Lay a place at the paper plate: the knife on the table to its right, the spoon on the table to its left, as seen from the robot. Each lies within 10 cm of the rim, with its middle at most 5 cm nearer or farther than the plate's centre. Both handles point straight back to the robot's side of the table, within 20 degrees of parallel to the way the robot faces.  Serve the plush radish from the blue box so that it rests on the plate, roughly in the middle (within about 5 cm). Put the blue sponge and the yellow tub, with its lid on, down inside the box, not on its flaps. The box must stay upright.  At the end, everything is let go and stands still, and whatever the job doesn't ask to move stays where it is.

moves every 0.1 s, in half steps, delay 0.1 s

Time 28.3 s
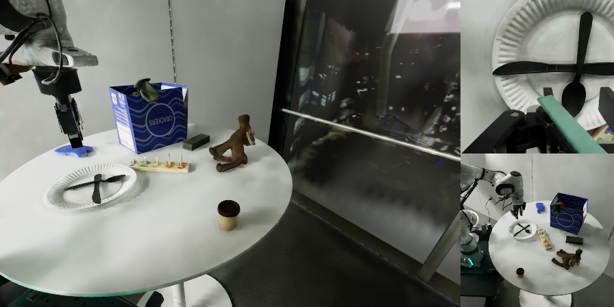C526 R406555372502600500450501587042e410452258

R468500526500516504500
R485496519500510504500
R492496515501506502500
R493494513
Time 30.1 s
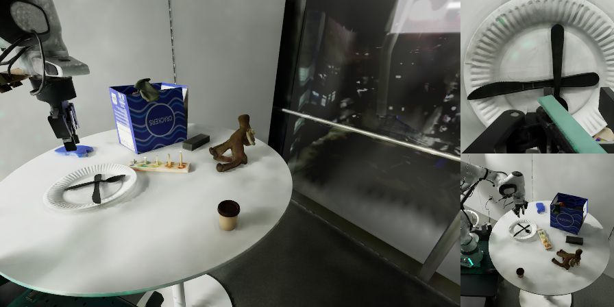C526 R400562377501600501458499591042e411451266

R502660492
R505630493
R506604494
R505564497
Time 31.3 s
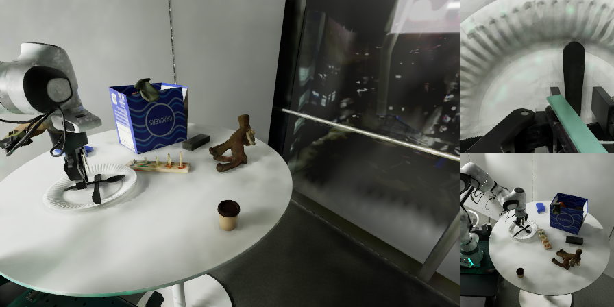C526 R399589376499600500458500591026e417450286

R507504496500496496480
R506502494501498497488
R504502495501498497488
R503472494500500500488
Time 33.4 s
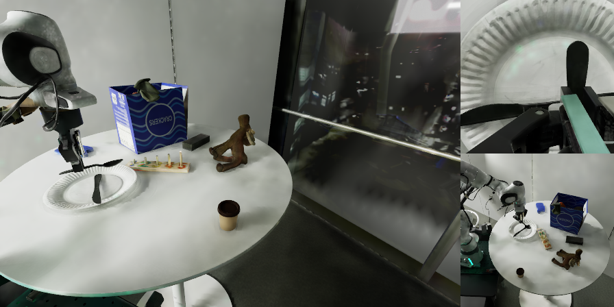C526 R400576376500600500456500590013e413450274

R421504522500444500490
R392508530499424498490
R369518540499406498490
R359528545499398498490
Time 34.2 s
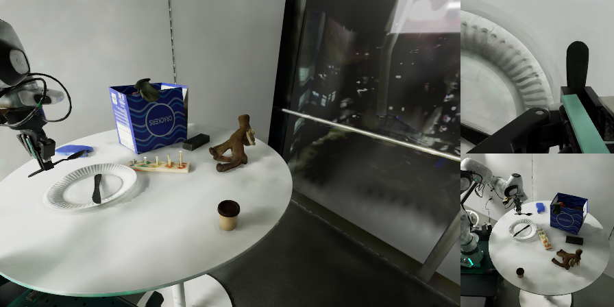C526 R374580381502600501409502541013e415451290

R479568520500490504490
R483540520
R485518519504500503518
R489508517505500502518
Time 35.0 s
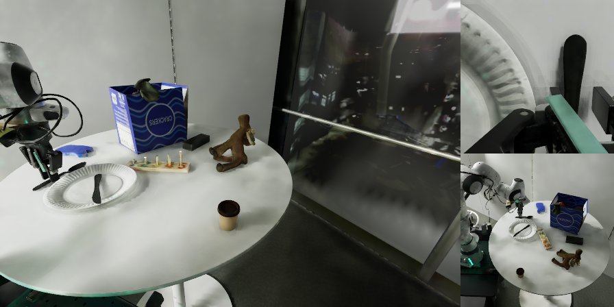C526 R371590383501600500406501534031e418454302

R494506501
hold
hold
hold
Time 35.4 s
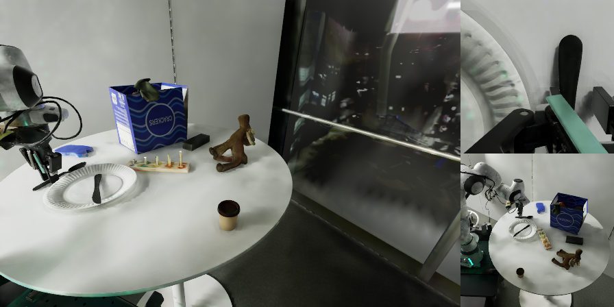C526 R370591384501600500406501535031e418455303

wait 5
R504474498500504500500
R504450500500508500500
R513426495500536500500
R524408490497560499500
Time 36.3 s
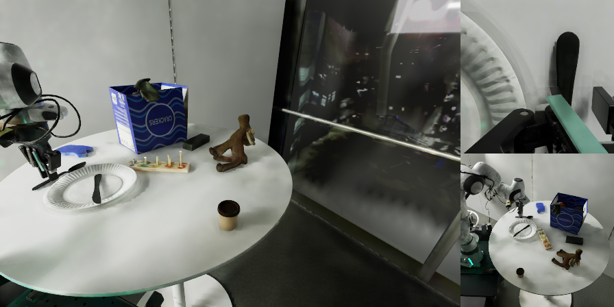C526 R370589385500600501407500537031e418454301

R533410485497582499500
R538422482499594498500
R543438479497602499511
R547450477497604499511
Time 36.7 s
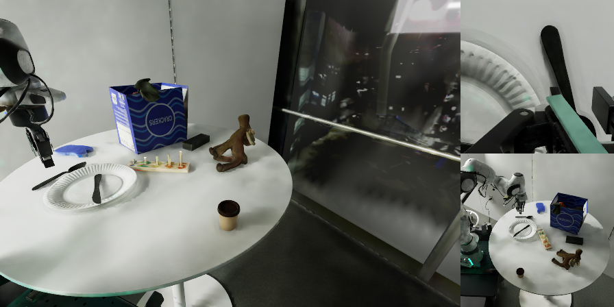C526 R372577385500600501429499571032e416451292

R556458473497606499508
R562460472498606501500
R571458467498606501500
R579454465498606501500
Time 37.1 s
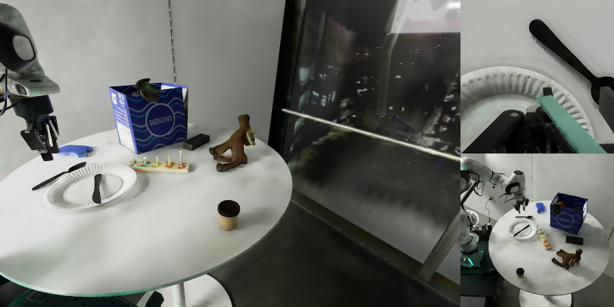C526 R378571384501600501476500597042e414450284

R586450461498606501500
R590448461498608501500
R596448458498608501500
R597448457500606500500
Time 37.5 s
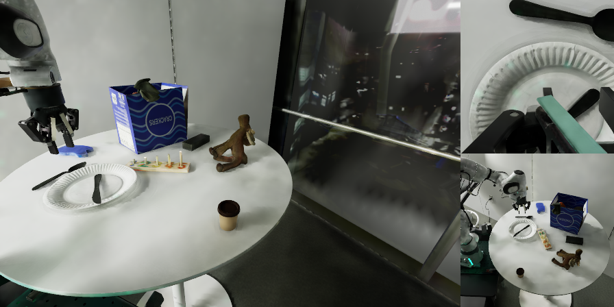C526 R389564382501600500530500596042e412450275

R599448457501602502500
R596450456501598502500
R579458461499580503500
R561468465500564504500
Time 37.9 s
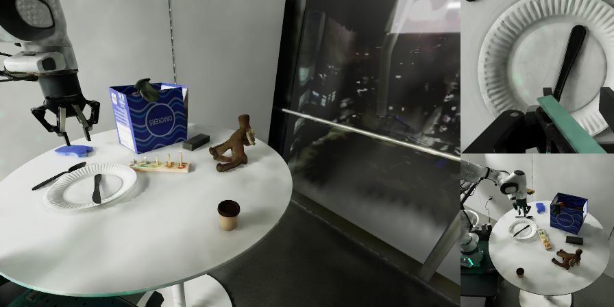C526 R404557378502600499573499569042e408451266

R532482472500540504500
R515492476500522504500
R503498480500512504500
R500500482498508505500
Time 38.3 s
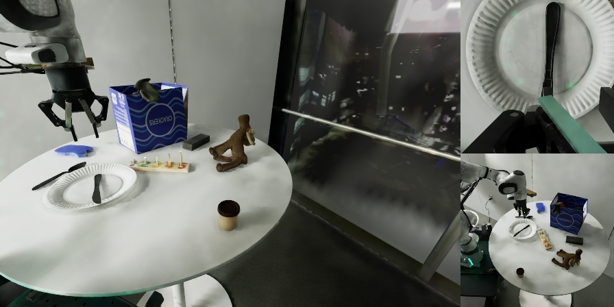C526 R410553377502600500585498553042e406452261

R498500483498504505500
R497500486498504505500
R499498489
R501498493
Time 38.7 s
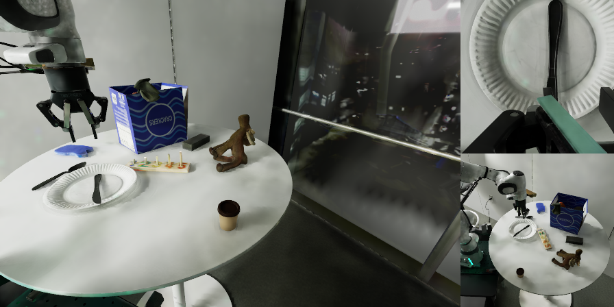C526 R410553375501600499587500550042e405452261

R502500495
hold
hold
hold
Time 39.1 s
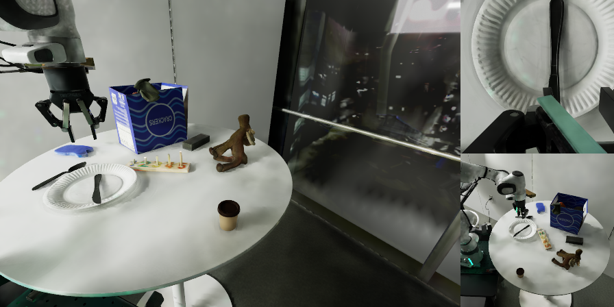C526 R410553374500600499587500549042e404453259

hold
hold
hold
R500526500
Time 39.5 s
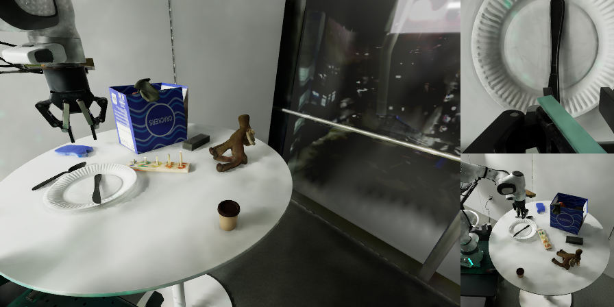C526 R410553374500600499587500550042e404453259

R499552498
R500602496501504502500
R500642496
R500662496501506502500
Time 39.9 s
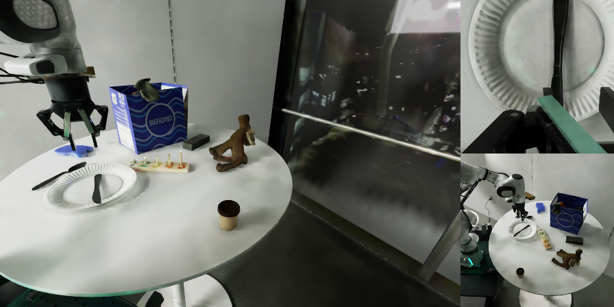C526 R410561373501600499587500550042e404452261

R498666496
R493636504
R491608509
R491568514
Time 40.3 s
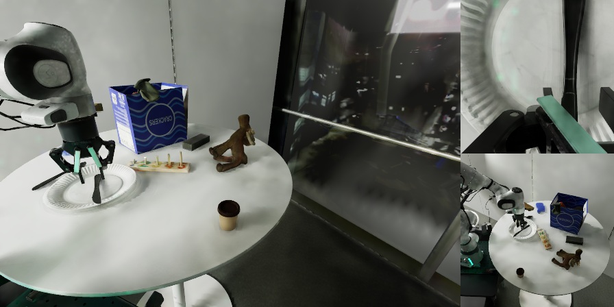C526 R411583370500600499587500549042e408451272

R491540516
R491522516
R492512515
R491508514503500496491e499502516
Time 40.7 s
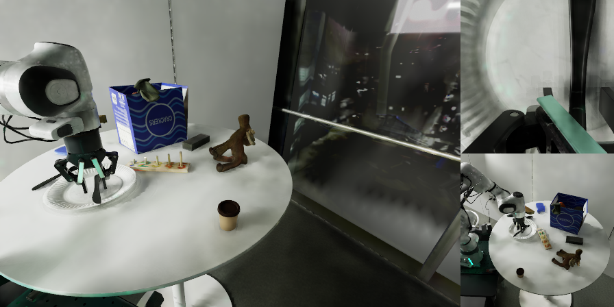C526 R411589371499600498588502548042e411450279

R493508513503500496491e497502515
R494506514504502498461
R493502513502502499468
R496500509500502500471
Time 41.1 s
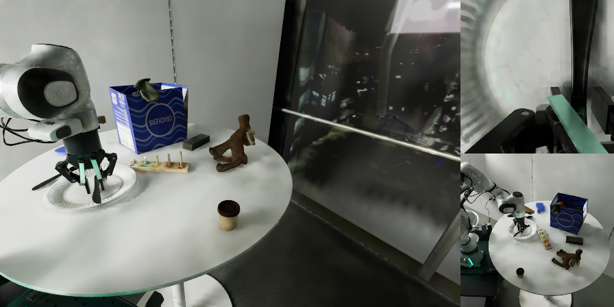C526 R411589371500600499588500548025e410450280

R497500506500500500480
R497500504498500501488
R498500501500500500488
R500472500500500500488
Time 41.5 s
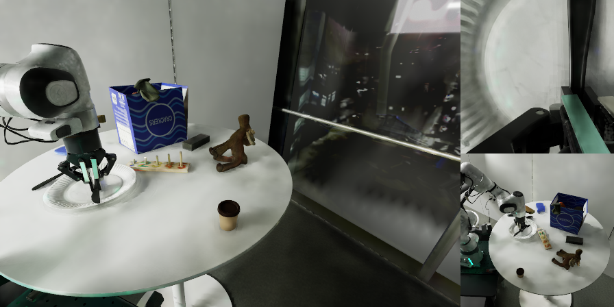C526 R410589372500600499588500548013e411450280

R499442498
R500420496
R501402493
R496422488e449512421
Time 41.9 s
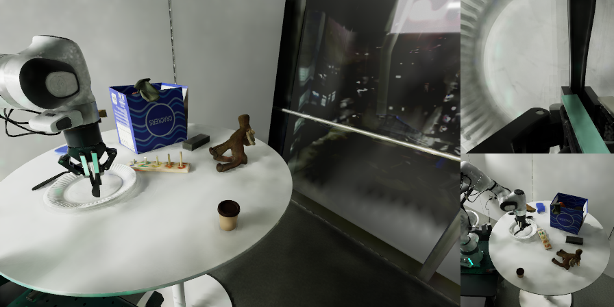C526 R411584374501600499589500546013e409450278

R493446486e458510438
R492470481
R492484481
R493490483
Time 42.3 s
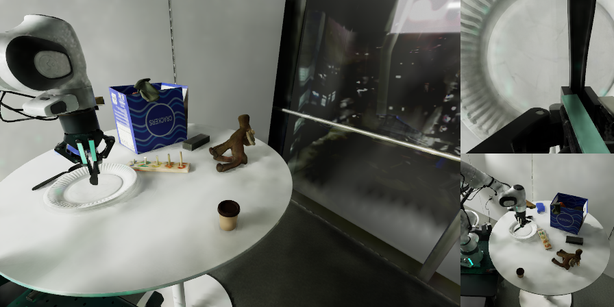C526 R411577374502600500589499546013e405451272

R493492483
R497492486
R499494489
R500496491
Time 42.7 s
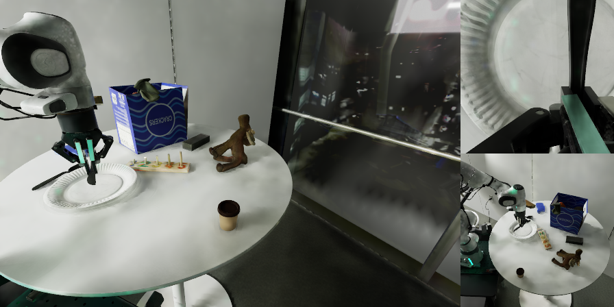C526 R410576373500600499588500547013e404451270

R499498494
hold
hold
hold
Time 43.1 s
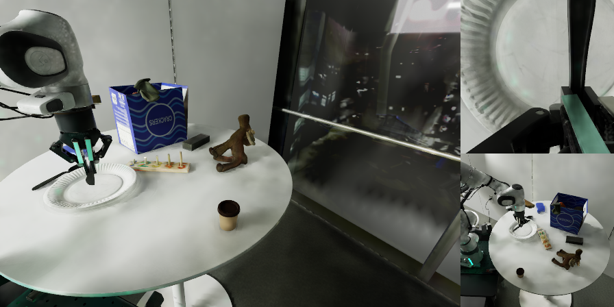C526 R410576372501600500588500548013e403452268

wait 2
R511502499499482503490
R518504495499462503490
R532504488498434501490
R542506485500416500490
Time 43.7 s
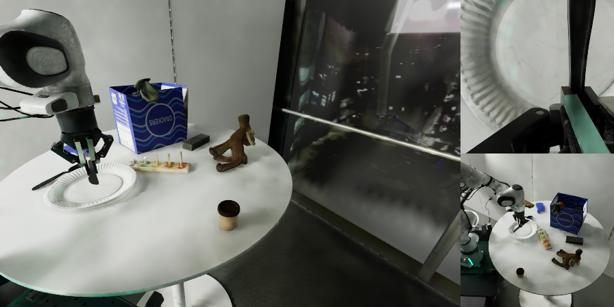C526 R412576372500600500582500557013e404452268

R551508480499402498490
R555508480501396497490
R558508481502394495490
R558506481502392495490
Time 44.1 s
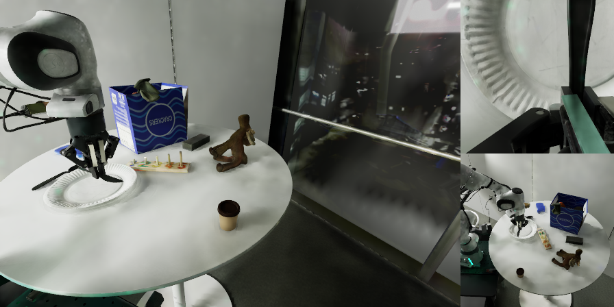C526 R418576368498600499546502589013e407451267

R559506483503392494490
R559506483504390495490
R560506482504390495490
R560506482503390494490
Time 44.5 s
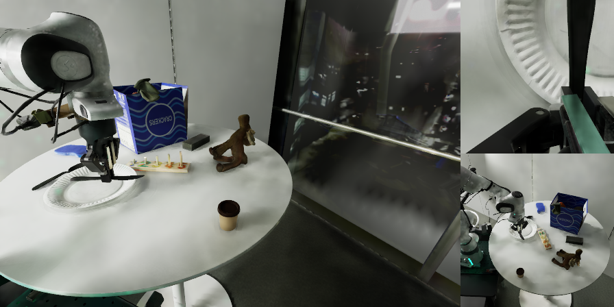C526 R426577365497600498492501600013e411450265

R560506482505390493490
R560506482505392493490
R560512482506392494490
R560516482504390495490
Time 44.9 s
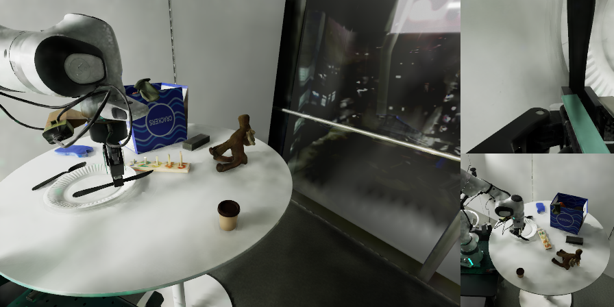C526 R434578362498600499440500580013e414450264

R552542486503408494490
R542566489503428494490
R525576496502454492490
R514578501499474494490
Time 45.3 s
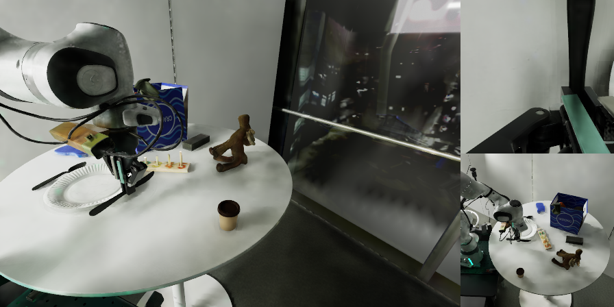C526 R440582359498600500412498547013e418450265

R510556506500486496490
R508536511500492496490
R511518512502494495516
R511510512502494495516
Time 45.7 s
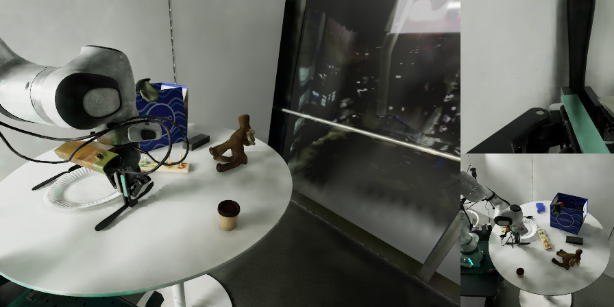C526 R441590358498600500409499542013e420449271

R510506511502494495516
R510506511502496495507
R507506510
R506506506
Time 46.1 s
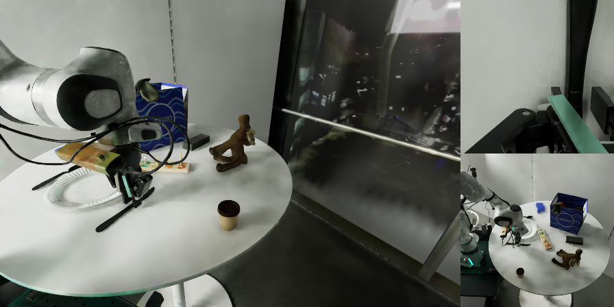C526 R441590359500600500408500539029e421449272

R505504504
R502502504
hold
R502498504
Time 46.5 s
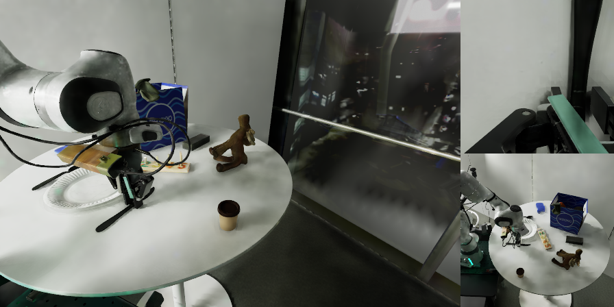C526 R442591359501600500408500539029e421449273

hold
hold
hold
hold
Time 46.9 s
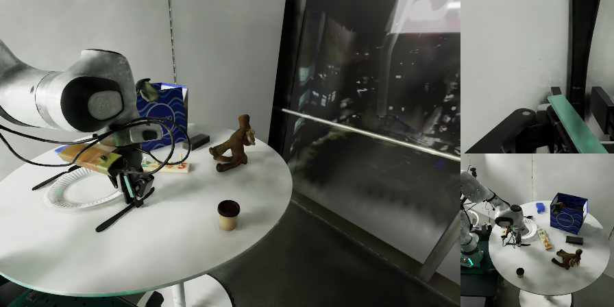C526 R442591360501600501408500540029e421449273

hold
R500472500
R498444501
R493402522500490500500
R487366539502484499500
R475346568503470496514
R465342588503462496514
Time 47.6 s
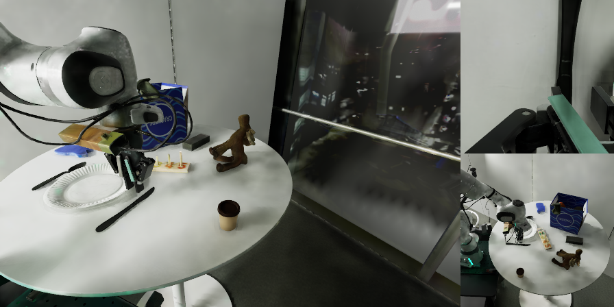C526 R442579365501600501407501537030e420449269

R459346601503456496511
R457354607501452497500
R457358611501452497500
R457364616499450498500
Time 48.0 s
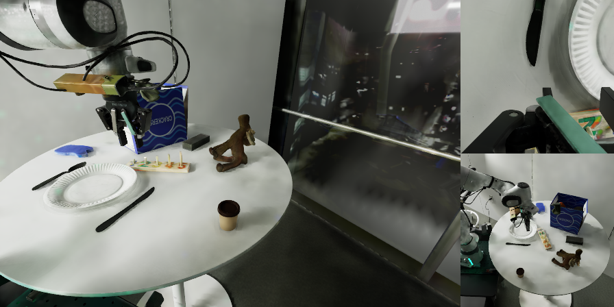C526 R437555380504600505402503519043e419450266

R457368620499450498500
R456368623497450499500
R456370627497450499500
R455368628497450499500
